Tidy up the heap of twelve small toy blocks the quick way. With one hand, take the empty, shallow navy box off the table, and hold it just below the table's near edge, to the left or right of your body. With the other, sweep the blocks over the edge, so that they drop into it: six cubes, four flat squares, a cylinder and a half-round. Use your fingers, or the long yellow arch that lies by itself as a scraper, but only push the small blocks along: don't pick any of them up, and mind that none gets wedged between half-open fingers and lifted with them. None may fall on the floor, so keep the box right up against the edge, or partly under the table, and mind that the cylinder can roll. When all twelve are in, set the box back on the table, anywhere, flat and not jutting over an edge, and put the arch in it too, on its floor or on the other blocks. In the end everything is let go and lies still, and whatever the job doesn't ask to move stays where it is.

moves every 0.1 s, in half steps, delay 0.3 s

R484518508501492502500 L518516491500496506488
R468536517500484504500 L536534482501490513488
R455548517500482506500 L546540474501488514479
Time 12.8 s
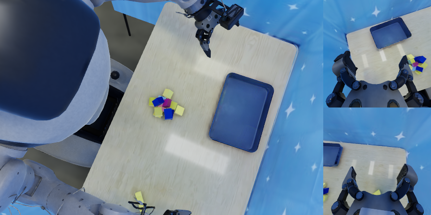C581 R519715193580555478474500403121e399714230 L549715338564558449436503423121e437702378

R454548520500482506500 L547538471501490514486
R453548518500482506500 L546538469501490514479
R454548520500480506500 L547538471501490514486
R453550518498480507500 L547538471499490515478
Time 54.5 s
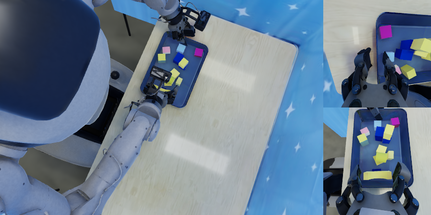C581 R502758317529565570592501461095e439702209 L523765360544583467460485409030e422685393

R497428486501500497510 L495408508501500497516
R492426475499500498510 L493404509502500499516
R491426465499500498516 L490402508502500499525
R490424463501500497511e483488468 L492402507501500497517
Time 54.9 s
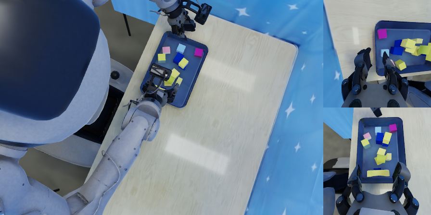C581 R501747317529565570592501461098e439700206 L522750362544583466460485409035e419681395

R495454476499500498507e486496482 L495442504502500499510
R497484493 L500482504
R496502500
hold
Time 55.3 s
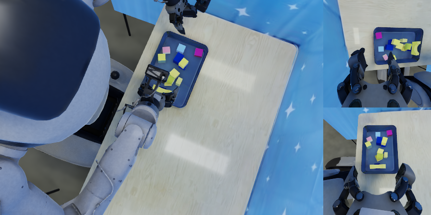C581 R500734310530565570592500461114e438698201 L521733363545583467460485409060e416676397

hold
hold
hold
hold
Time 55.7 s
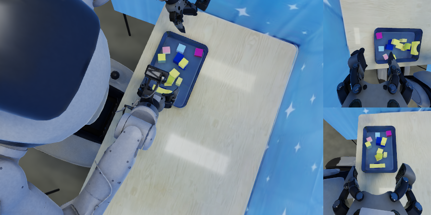C581 R499734310530565570592500461114e437698200 L521733363544583467460486409060e416675397

hold
hold
hold
hold
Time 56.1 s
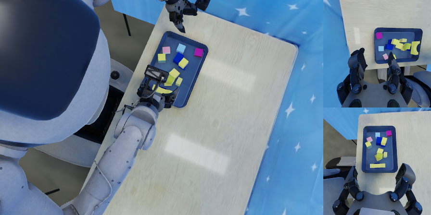C581 R499734310530565570592500461114e437698200 L521733363544583467460486409060e416675397

hold
hold
hold
hold
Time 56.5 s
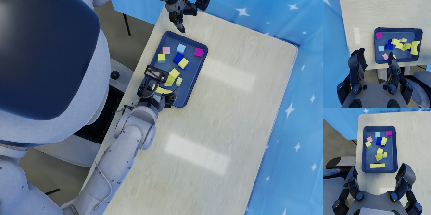C581 R499734310530565570592500461114e437698200 L521733363544583467460486409060e416675397

done
